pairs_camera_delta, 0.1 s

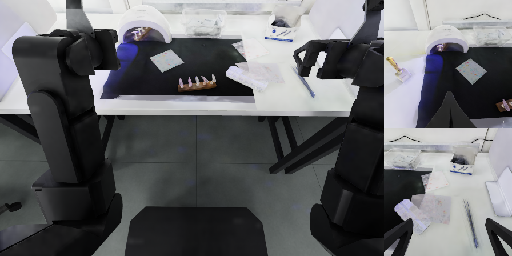R 290 -170 389, -6 -53 85, 100 -6 4, 99. L -183 -186 382, 5 -53 84, 100 5 -3, 0. Base. Camera 390, 1 -50 -86

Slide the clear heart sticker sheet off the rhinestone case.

R: position x=+0 y=+0 z=+0 rotation rx=+0.0 ry=+0.0 rz=+0.1 | L: position x=+0 y=+0 z=+0 | base forward=+8 left=+0 turn_left=+0.0
